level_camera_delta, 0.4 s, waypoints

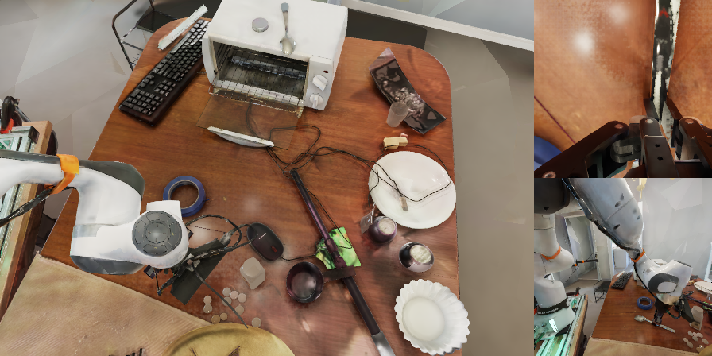R -232 819 206, -19 97 15, -61 0 -79, 11. Camera 836, 0 89 45, 100 0 0

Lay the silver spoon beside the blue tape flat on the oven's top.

R500450510500499500489
